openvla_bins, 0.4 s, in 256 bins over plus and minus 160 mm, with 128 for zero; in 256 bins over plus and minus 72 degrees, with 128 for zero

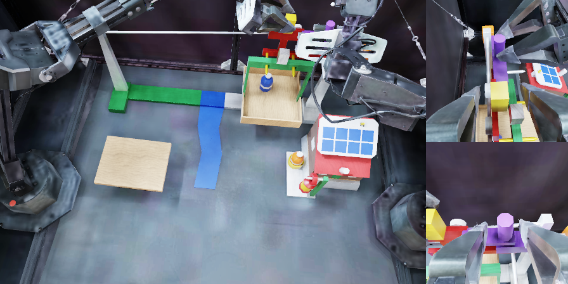R 233 -227 681, 7 -64 76, 100 9 -2, 32. L 154 -246 679, 89 26 37, -7 89 -45, 41. Camera 838, 2 -44 -90

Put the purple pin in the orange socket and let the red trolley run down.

128 128 128 128 128 128 127 128 128 128 128 128 128 163
